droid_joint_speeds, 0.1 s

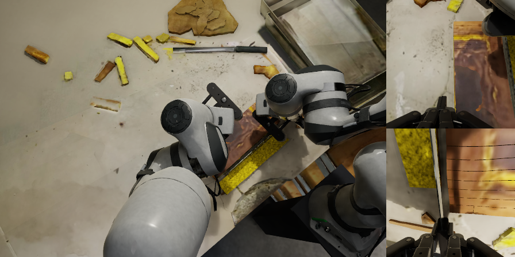R joints 81 -25 -96 -161 -76 128 -39, 294 -411 37, -12 -39 -91, 99 1 -13, 17. L joints -26 26 -22 -124 -27 165 68, 415 -180 86, 1 -41 -91, -100 -5 1, 0. Camera 233 58 943, 24 -19 -95, -61 -79 0

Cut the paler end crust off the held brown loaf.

[-0.03, 0.00, 0.02, -0.01, 0.00, 0.01, -0.05, 1.00, 0.00, 0.00, 0.00, 0.00, 0.00, -0.01, 0.00, 1.00]
